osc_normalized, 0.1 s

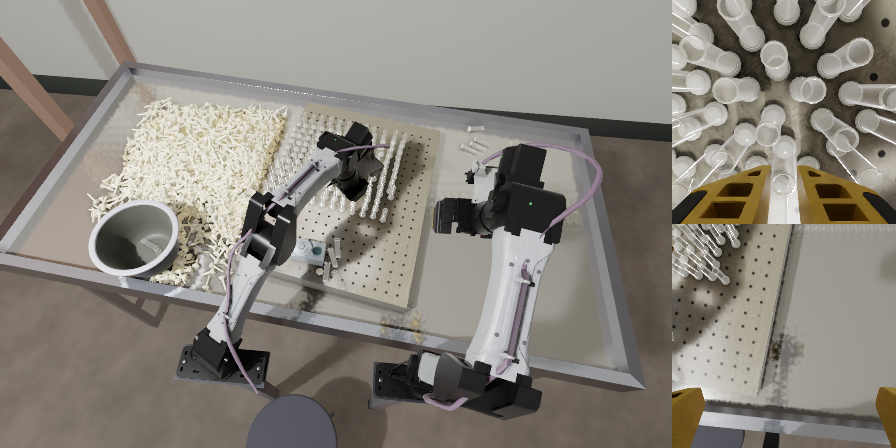R 272 -272 351, 45 0 -89, 1 -100 1, 94. L 479 -47 122, 21 -23 -95, -74 -67 0, 12. Camera -103 -25 958, 49 2 -87, 8 -100 2

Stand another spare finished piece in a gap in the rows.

[0.000, 0.000, 0.000, 0.000, 0.000, 0.000, -1.00, 0.000, 0.000, 0.000, 0.000, 0.000, 0.000, 0.84]
